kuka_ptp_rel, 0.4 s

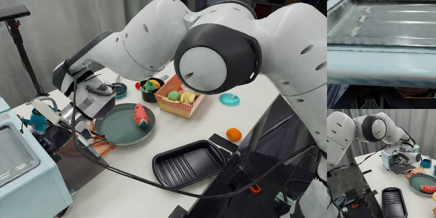R joints 7 47 -2 -88 88 114 48, 721 273 130, 18 92 -35, 98 -19 -1, 62. Camera 182 399 642, 41 -68 -61, -86 -51 0

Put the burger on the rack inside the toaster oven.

PTP_REL {A1 -0.11, A2 0.25, A3 0.03, A4 0.12, A5 0.15, A6 -0.35, A7 -0.17}
GRIP(21.5)
